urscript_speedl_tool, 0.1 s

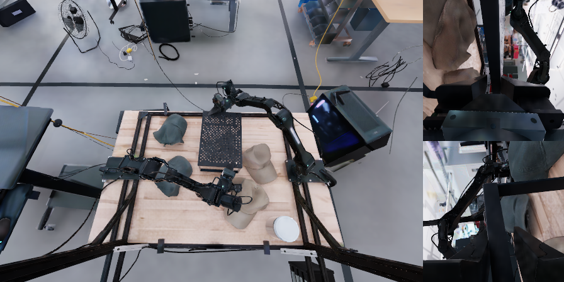R -8 791 540, -81 9 -59, 10 99 1, 17. L 101 795 247, 43 10 90, 8 -99 8, 18. Camera 927, 0 90 43, 100 0 0

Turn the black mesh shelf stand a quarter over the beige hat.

speedl(in_tool([0.000, 0.026, 0.004, 0.00, 0.00, 0.00]), a=5) # right
rq_move(215) # right
speedl(in_tool([0.002, -0.032, 0.005, 0.00, 0.00, 0.00]), a=5) # left
rq_move(216) # left
